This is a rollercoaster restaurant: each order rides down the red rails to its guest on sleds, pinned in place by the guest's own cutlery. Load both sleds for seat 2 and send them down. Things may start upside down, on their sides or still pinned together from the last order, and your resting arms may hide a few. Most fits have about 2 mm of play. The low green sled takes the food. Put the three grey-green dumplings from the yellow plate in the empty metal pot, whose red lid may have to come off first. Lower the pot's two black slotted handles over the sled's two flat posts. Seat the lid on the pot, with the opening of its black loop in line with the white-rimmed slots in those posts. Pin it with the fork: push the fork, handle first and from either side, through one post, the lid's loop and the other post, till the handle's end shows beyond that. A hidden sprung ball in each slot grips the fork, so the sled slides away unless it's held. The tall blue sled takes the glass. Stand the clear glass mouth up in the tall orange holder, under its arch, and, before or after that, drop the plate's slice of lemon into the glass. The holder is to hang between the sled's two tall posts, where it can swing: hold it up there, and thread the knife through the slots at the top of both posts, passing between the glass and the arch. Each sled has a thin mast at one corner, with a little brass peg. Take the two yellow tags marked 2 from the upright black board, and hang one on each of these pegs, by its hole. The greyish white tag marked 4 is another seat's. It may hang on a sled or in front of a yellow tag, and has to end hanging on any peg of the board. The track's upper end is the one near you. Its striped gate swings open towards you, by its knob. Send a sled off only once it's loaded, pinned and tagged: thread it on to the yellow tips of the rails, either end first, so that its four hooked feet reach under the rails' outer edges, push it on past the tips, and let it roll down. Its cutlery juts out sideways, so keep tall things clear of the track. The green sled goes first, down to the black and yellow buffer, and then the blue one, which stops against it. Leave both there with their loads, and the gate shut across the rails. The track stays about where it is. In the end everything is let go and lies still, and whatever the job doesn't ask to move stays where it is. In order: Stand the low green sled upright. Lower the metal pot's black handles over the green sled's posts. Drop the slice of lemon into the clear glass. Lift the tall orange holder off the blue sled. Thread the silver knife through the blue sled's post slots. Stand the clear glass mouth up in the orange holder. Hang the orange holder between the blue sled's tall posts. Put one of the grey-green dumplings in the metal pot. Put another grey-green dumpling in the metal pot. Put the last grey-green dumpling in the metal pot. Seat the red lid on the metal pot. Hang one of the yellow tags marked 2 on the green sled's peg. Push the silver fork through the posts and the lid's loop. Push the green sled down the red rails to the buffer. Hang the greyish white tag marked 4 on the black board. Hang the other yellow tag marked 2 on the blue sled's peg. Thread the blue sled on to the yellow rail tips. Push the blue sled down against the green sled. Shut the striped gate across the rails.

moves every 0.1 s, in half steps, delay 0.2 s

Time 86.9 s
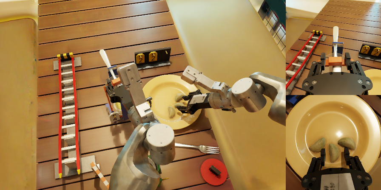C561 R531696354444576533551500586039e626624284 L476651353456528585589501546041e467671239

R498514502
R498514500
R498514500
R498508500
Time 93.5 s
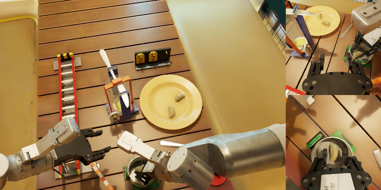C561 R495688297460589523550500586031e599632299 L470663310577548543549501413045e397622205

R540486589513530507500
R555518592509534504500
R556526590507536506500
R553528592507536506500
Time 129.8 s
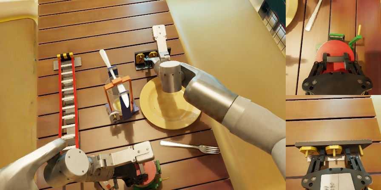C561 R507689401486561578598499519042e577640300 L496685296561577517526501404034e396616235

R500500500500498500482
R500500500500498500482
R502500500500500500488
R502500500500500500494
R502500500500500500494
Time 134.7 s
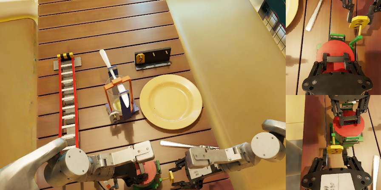C561 R518681288422561488484499599031e639621266 L496685296561577518527501404034e396616235

R490506498
R490506498
R488506497
R488506497
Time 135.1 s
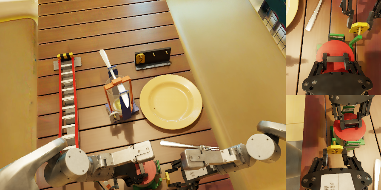C561 R516682287422561487483499599031e638623267 L496685296561577518527501404034e396616235

R488506497
R494504499
hold
hold
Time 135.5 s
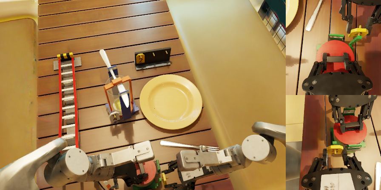C561 R513683287422561487483499599031e637624268 L496685296561577518527501404034e396616235

hold
hold
R500502500500500500514
R500502500500500500508
R525486508500502500500
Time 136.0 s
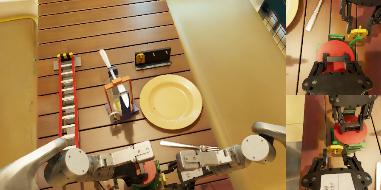C561 R513683287422561487483499599033e637624268 L496685296561577518527501404034e396616235

R552472514
R578494538502512502500
R587522558501520504500
R597542562500522502500
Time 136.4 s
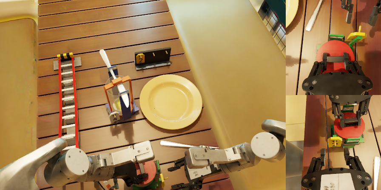C561 R520680289420559488485499599039e640619264 L496685296561577518527501404034e396616235

R597544560498522502500
R597544560498522502500
R597544560498522502500
R590542555498522502500
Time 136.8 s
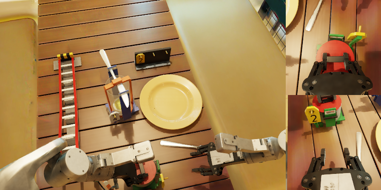C561 R537686301417556500499498600039e644611257 L496685296561577518527501404034e396616235

R583538551500520502500
R558528535500512500500
R538520521498508500500
R517506508
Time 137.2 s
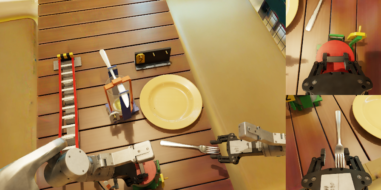C561 R554693312417554512513499599039e645609255 L496685296561577518527501404034e396616235

R506504501
hold
hold
R496512499
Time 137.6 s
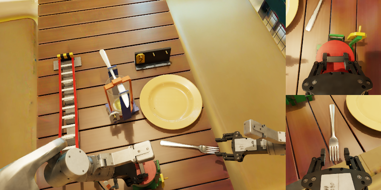C561 R557695314417554514516499599039e645609255 L496685296561577518527501404034e396616235

R494520499
R492522498
R494518501
R496512501
R498512500
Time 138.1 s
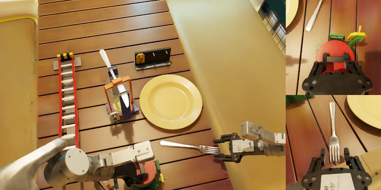C561 R556698314417554514516499599039e644611256 L496685296561577518527501404034e396616235

R500512500
R500514500
R500514500
R498510500
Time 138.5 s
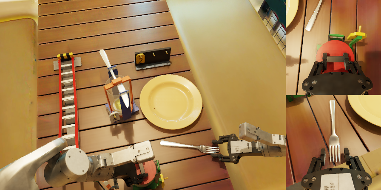C561 R556700314417554514516499599039e644613257 L496685296561577518527501404034e396616235

R500504500
hold
hold
hold
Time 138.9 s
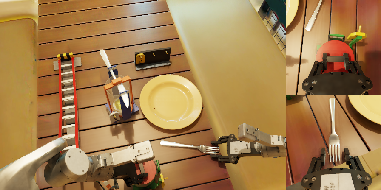C561 R555702314417554514516499599039e644614257 L496685296561577518527501404034e396616235

R500500500500500500460
R500500500500500500460
R500500500500500500474
R500500500500500500480
R500500500500500500480
